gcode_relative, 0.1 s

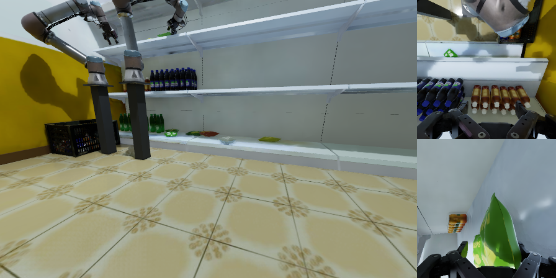R 455 -251 48, 41 79 -46, -21 -40 -89, 87. L 262 271 -36, 47 1 -88, 0 100 1, 87. Camera -991 -1208 -608, 91 35 -23, 36 -93 0

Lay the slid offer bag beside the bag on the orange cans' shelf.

T1 G91 G1 X-2.4 Y-4.5 Z1.6 A0.0 B0.0 C0.0 S87.2
T2 G91 G1 X0.0 Y0.0 Z0.0 A0.0 B0.0 C0.0 S87.6
